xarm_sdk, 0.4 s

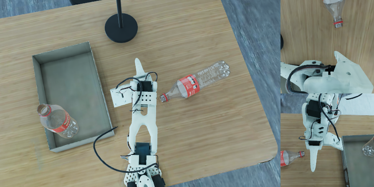R 209 -64 119, 22 -9 -97, -98 0 -22, 98. Camera -19 18 810, 30 -9 -95, -25 -97 1
arm.set_servo_cartesian([209.1, -63.7, 119.2, -167.2, -5.3, -90.9])
arm.set_gripper_position(731)

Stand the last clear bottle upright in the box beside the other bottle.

arm.set_servo_cartesian([212.8, -116.1, 119.1, -171.1, -7.0, -87.3])
arm.set_gripper_position(742)
